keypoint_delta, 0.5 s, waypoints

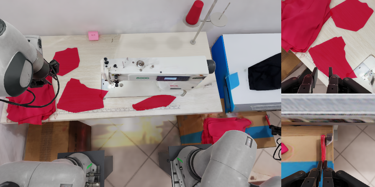R 836 1008 120, -2 89 45, 100 -1 6, 7. L -351 668 271, -8 99 6, 66 0 75, 26. Camera 926, 3 95 31, 100 -4 0

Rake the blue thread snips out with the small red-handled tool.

R510508501513500502499499501 L500500500503500503497500497
